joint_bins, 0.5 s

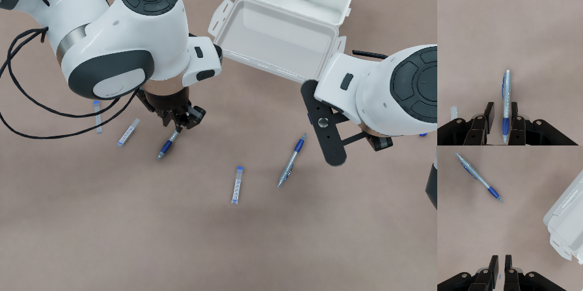R joints 29 -9 16 -151 -41 150 -29, 370 -245 159, 44 -12 -89, 86 34 38, 13. L joints -27 32 -22 -115 21 144 -35, 409 77 42, 3 -1 -100, -46 -89 -1, 26. Camera 0 -3 799, 43 -1 -90, 0 -100 1

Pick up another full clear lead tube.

128 128 128 128 128 128 128 35 142 100 137 90 110 144 86 75
